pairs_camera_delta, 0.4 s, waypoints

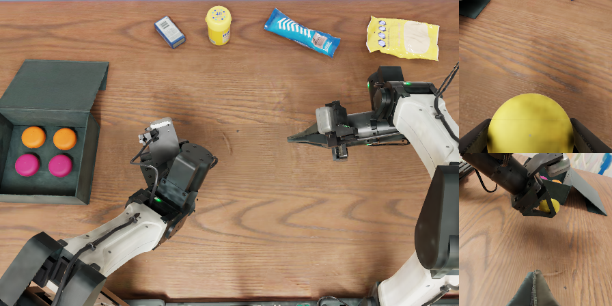R 119 -27 783, -96 13 26, -9 -99 14, 0. L -131 -17 876, -24 -57 79, 95 -29 8, 49. Camera 906, 1 -33 -94

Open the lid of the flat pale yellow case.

R: position x=+0 y=+0 z=+0 rotation rx=-0.1 ry=+0.0 rz=+0.0 | L: position x=+54 y=+3 z=-32 rotation rx=+10.8 ry=+1.9 rz=+32.6 grip=-11
